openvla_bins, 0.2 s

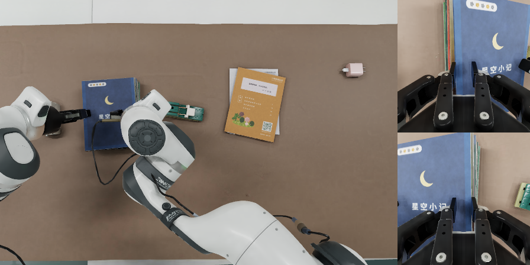R -208 -64 798, -33 -22 92, 94 -4 33, 26. L -356 -56 786, 33 -18 93, 93 -11 -35, 26. Camera 861, 0 -11 -99

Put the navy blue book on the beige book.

127 128 129 128 128 128 76 129 128 132 129 129 128 76
